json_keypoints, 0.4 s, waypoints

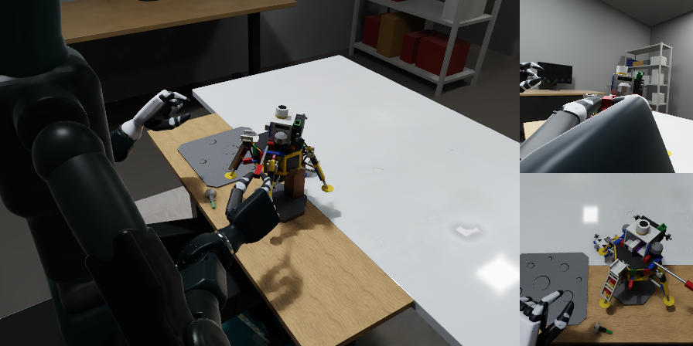R 339 -166 224, 56 75 34, 79 -61 5, 11, tips -31 66 212, -23 95 206, -28 67 143, -46 80 131, -69 90 130. L 312 114 262, 62 -75 22, 26 47 84, 26, tips 7 71 218, 1 117 214, 16 74 153, 34 84 140, 58 94 142. Camera -34 -789 747, 42 69 -58, 85 -52 -1
{"right": {"points": [270.7, -256.1, 183.6, 326.3, -156.3, 223.6, 350.7, -175.3, 225.2], "thumb": [-31.3, 66.2, 212.4], "index": [-22.7, 95.4, 205.6], "middle": [-28.0, 66.8, 143.3], "ring": [-45.8, 79.9, 130.8], "little": [-69.2, 89.6, 130.0]}, "left": {"points": [237.1, 204.6, 235.5, 317.6, 125.1, 281.6, 305.4, 103.5, 242.6], "thumb": [7.2, 70.8, 218.2], "index": [1.5, 116.8, 213.8], "middle": [15.7, 73.5, 152.9], "ring": [34.2, 84.2, 140.5], "little": [58.2, 94.2, 142.2]}}

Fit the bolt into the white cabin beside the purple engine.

{"right": {"points": [273.4, -255.2, 177.2, 333.4, -159.0, 217.9, 349.1, -171.3, 218.9], "index": [-22.7, 96.0, 205.9], "middle": [-27.9, 66.8, 143.1]}, "left": {"points": [237.2, 204.7, 235.6, 318.3, 126.6, 284.8, 304.6, 102.0, 239.4], "thumb": [7.5, 71.8, 218.0], "index": [1.6, 116.1, 213.7]}}
